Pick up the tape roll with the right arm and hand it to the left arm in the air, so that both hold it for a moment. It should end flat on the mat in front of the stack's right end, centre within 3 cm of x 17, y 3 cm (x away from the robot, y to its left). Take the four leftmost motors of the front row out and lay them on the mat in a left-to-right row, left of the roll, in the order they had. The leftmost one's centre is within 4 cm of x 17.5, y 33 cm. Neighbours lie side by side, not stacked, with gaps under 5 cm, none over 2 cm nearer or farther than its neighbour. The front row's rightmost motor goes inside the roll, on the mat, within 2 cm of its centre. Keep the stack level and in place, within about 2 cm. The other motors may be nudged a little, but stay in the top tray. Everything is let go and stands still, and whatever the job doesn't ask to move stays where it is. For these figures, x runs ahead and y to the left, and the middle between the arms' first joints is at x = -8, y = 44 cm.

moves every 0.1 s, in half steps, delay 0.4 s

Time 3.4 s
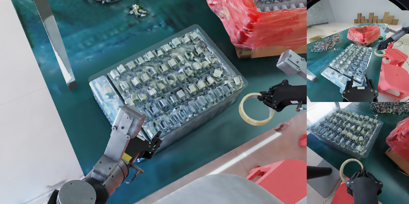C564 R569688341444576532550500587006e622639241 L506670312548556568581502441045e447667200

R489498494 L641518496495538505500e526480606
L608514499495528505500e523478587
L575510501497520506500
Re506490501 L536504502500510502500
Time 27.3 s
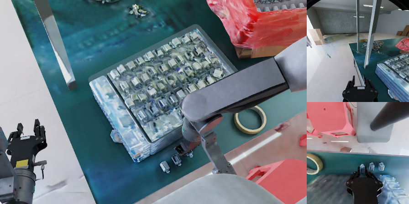C564 R525711310499600500413499450018e590599326 L425670316482537591598500519033e439659176

R500502500500500500504e507508497
R502500500498500500514
R502500498498500500510e504502499
R502478500500500500506
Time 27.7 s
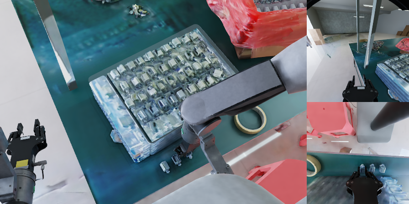C564 R525712310500600500413500450018e589601326 L425670316482537591598500519033e439659176

R500456502
R497416504
R497386506
R491374519
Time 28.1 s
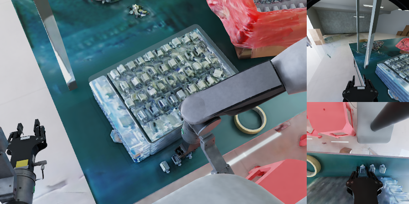C564 R526712310500600500413500450027e590601326 L425670316482537591598500519033e439659176

R487372530
R472406568505500505500
R458442600505500505500
R466476588
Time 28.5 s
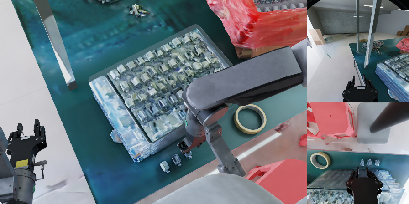C564 R527695309502600498413500450027e596595323 L425670316482537591598500519033e439659176

R474494565
R487500530
R494500509e489488502
Re494490501
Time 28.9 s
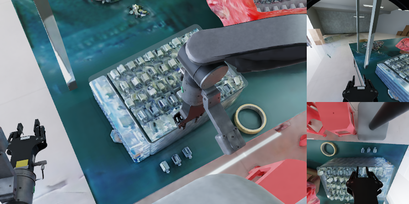C564 R522680322500600499413499450027e597588322 L425670316482537591598500519033e439659176

R499496504
R499496504
R500496502
hold
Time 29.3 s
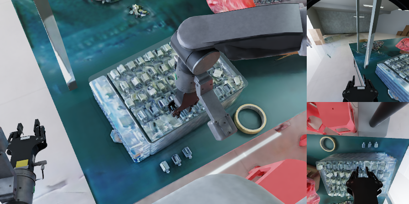C564 R519680327500600499413499451027e594587323 L425670316482537591598500519033e439659176

hold
R500510502500498500500
R500522502500496500500
R500524498
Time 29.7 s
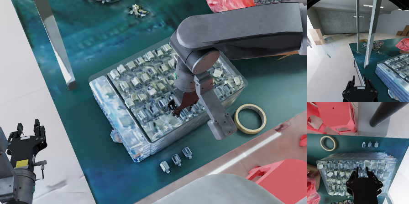C564 R519679328500600500413500450027e594587323 L425670316482537591598500519033e439659176

R501522496e485488503
R500518498e483484503
R501512504
R500512502
R500512500
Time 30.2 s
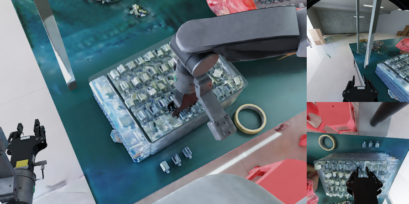C564 R519683328499600500414499449027e593587323 L425670316482537591598500519033e439659176

R500512498
R500510498
R500506500500500500483
R502504500500500500483
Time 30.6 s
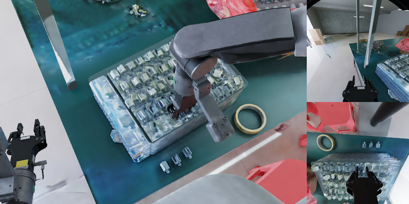C564 R519685328499600500414499449027e591586324 L425670316482537591598500519033e439659176

R500502498500500500490
R500502498500500498493
R502480498500500498493
R503456496498500500493
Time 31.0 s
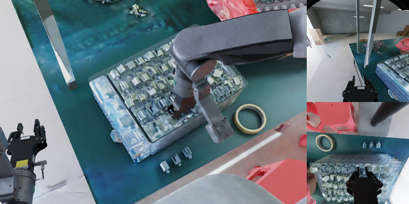C564 R519686328499600500414499449018e591586324 L425670316482537591598500519033e439659176

R534458467
R568470439
R571528433500502500490
R556574447
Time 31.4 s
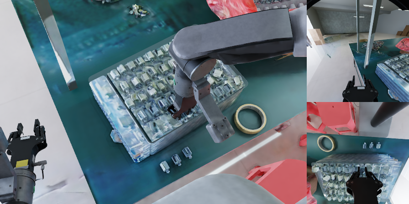C564 R520683327501600499414500449018e594586322 L425670316482537591598500519033e439659176

R536610460
R514626478
R510606490e476556520
R510582488e488556510
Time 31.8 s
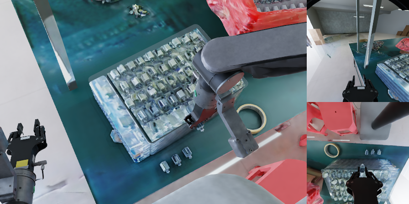C564 R531684319499600502414500449018e603588318 L425670316482537591598500519033e439659176

R504558489
R503544492
R500522498
R501508496
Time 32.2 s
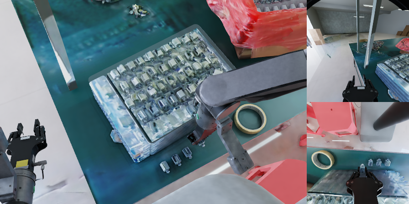C564 R533707316500600501414500450018e601597320 L425670316482537591598500519033e439659176

hold
hold
hold
R500500500500500500514
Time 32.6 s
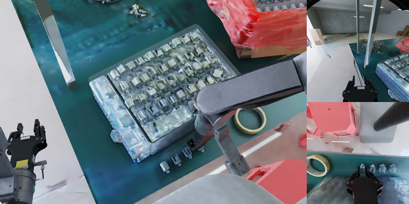C564 R534712315500600500414500450018e599601321 L425670316482537591598500519033e439659176

R500500500500500500510
R500476500500500500506
R502452500
R512414524504504503500e560484462
R525390545507510505500e581484441
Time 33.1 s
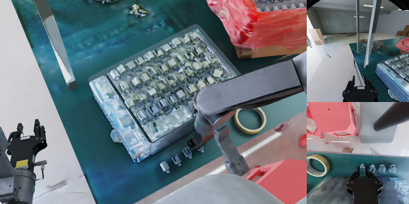C564 R534712315500600500414500450023e600601321 L425670316482537591598500519033e439659176

R533386565509514508500
R540388574509514508500
R550412594515520509500
R560436608519524509500
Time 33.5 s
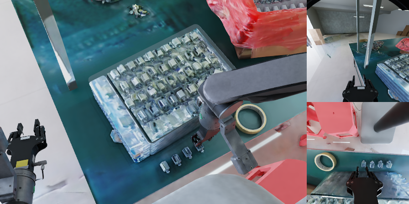C564 R538698318501600500412501452027e608599315 L425670316482537591598500519033e439659176

R569468614517526507500
R571488618519526505500
R556498587513520504500
R538498560508514503500
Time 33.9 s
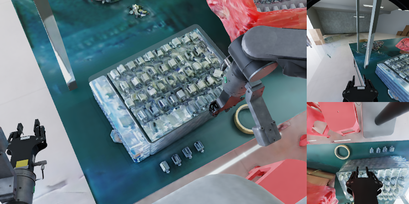C564 R547682332497600506408500461027e620598304 L425670316482537591598500519033e439659176

R519496532504506503500
R506496511
R500496502
R500496502
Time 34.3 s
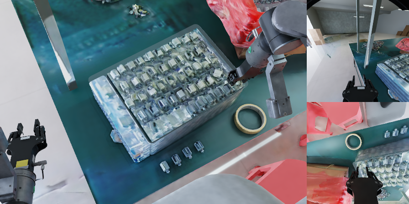C564 R560680353496598518403500476027e625600297 L425670316482537591598500519033e439659176

R500496502
R500496502
hold
hold
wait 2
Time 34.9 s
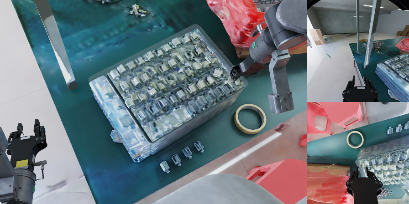C564 R560680354495598519403500477027e626600296 L425670316482537591598500519033e439659176

R500510500502498500500
R502520500502496500500
R503528496
R503530494
R503526496
R501520496
R502514498
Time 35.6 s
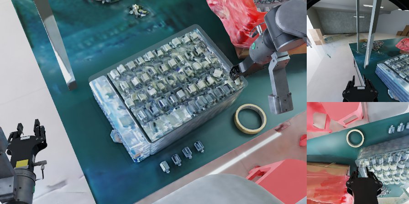C564 R560681355494598520403499475027e626601296 L425670316482537591598500519033e439659176

R502512498
R502508498500500500484
R500506498500500500484
R500506498498500500490
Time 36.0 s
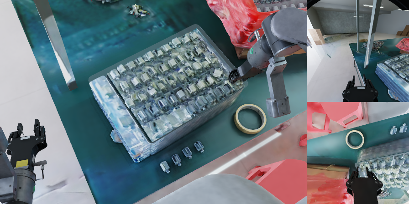C564 R560685355494598520403499475027e625600296 L425670316482537591598500519033e439659176

R501504496498500500493
R503480494498500500493
R505456493498500500493
R531458461502490500490
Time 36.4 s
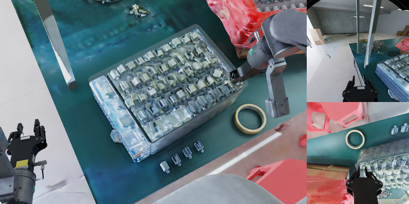C564 R560686355494598521403499475018e625600296 L425670316482537591598500519033e439659176

R561478421502482500490
R564534416500486502490
R553576432502490502490e528496411
R529612452498494502490e508472477
